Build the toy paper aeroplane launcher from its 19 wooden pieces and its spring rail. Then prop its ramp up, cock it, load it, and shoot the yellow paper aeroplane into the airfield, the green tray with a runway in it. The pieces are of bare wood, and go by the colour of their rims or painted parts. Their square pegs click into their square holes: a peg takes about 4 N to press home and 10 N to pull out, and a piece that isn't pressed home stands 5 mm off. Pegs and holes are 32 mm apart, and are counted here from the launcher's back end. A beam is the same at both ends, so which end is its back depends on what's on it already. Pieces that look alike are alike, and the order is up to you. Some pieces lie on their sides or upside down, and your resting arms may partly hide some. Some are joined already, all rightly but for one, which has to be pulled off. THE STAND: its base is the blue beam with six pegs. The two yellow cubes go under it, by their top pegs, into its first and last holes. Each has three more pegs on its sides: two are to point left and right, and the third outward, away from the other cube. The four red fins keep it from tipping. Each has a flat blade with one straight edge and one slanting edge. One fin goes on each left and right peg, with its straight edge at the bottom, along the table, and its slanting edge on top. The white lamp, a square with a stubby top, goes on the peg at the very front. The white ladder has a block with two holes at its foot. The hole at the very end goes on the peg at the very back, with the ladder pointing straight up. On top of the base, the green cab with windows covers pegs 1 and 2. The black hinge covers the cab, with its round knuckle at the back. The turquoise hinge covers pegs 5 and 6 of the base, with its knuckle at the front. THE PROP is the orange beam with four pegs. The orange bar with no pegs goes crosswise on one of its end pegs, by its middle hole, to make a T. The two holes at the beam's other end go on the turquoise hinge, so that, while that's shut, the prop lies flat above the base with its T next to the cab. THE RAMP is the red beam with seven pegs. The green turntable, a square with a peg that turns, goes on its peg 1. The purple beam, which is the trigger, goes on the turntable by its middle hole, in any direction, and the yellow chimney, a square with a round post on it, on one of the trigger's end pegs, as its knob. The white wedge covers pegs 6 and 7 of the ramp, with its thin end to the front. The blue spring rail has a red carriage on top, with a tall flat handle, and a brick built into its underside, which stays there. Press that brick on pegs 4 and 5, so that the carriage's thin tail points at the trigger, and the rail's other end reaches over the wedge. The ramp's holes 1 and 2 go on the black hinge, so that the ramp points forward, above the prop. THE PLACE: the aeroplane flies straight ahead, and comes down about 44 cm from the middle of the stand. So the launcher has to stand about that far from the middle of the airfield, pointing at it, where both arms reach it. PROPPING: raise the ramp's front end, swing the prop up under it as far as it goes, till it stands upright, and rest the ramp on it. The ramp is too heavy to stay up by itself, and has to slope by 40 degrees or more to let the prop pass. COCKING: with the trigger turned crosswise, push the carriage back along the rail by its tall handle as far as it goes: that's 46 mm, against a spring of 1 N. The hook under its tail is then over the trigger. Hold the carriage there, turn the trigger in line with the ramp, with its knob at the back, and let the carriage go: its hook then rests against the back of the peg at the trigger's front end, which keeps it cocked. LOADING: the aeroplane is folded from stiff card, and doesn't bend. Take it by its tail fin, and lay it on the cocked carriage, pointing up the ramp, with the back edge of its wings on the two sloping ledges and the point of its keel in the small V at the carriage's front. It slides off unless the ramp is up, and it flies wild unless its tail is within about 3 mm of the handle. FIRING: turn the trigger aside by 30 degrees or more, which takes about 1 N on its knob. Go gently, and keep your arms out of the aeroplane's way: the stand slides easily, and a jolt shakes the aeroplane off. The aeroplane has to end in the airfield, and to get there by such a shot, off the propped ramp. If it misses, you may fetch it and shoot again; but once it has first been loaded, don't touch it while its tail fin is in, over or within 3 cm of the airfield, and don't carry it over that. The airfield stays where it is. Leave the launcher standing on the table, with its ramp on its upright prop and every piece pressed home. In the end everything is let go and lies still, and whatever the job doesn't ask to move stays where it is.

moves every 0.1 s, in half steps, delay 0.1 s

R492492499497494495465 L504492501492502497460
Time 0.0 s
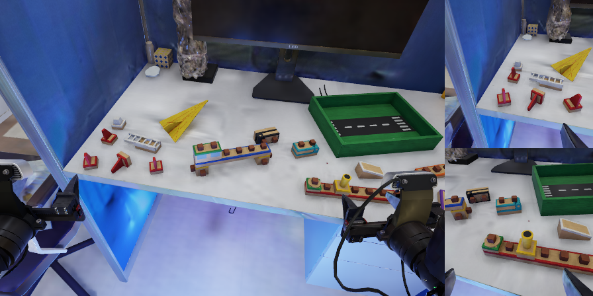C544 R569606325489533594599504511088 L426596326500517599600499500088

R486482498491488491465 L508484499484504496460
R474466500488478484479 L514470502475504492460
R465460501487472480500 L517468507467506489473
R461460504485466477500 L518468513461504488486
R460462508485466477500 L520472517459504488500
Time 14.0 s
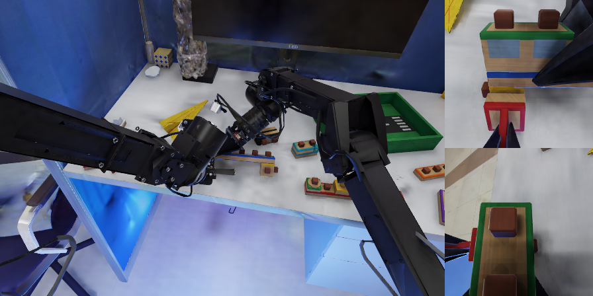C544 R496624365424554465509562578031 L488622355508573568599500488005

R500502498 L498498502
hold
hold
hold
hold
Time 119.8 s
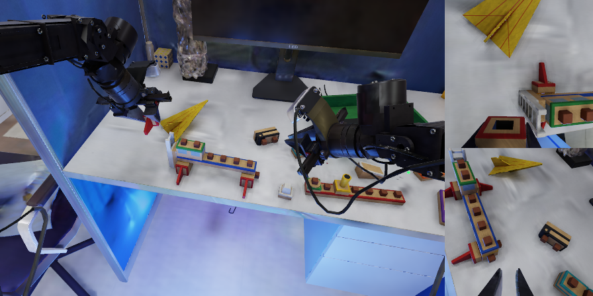C544 R534597351441554560560480577013 L462603374529591530595476479031

R449504464524490518500 L549470487482472485490
R460502470520492515500 L540476488486478488490
R466500495515496510500 L545478485484474487490
R468502513509498505500 L551478484480470487490
R480504513506502503500 L564482478476466486490
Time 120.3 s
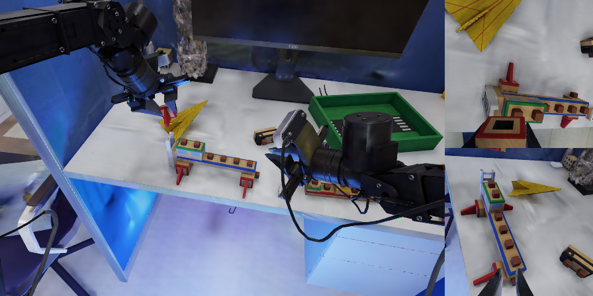C544 R523600345431540560556476579013 L473596372533591527594466501031

R495498509 L563488475476466486490
R501494508 L561496473474464488490
R501498504 L561500473474464488490
L561510471473464490490
L561514471471466491490
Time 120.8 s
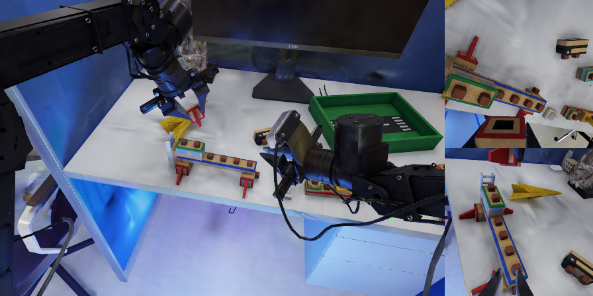C544 R522600346431538562557475579013 L489595367536591520586459531031

L561522471471466491490
L559526469471464493490
L558528468472464496490
L551522469476468496490
L534516477482476497490
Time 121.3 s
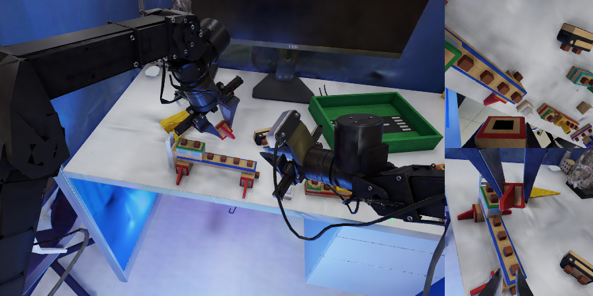C544 R522600347432538562557475578013 L504601361537592511572465559031

L527512482486480498490
L524510486488482498490
L525508484488486500490
L521506485490488500490
L512506486492490501490
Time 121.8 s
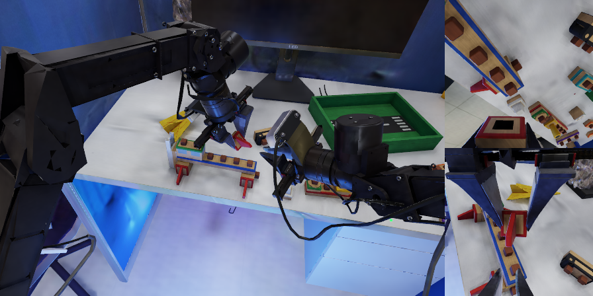C544 R522600347432538562557475578013 L511605357537593507563470572031

L510506487492492501490
L510506489494492501490
L510506487494494501490
L512504488494494501490
L507504491494494501490
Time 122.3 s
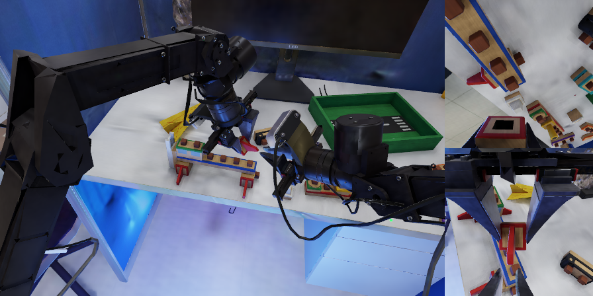C544 R522600347432538562557475578013 L514606355536593505558473577031

L503502492
L499498496
L499498496
L499498496
L499498496
L499498496
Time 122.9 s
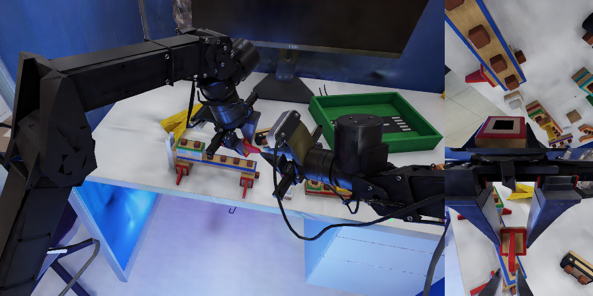C544 R522600347432538562557475578013 L515607355536593504556475579031

hold
hold
hold
hold
R489506508
R479508515502498502500
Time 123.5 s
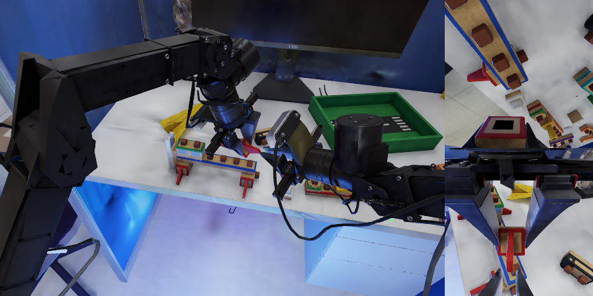C544 R522600347432538562557475578013 L514607354536593504557475579031

R479504519
R486496514
R490496513
R490500513
R488500512
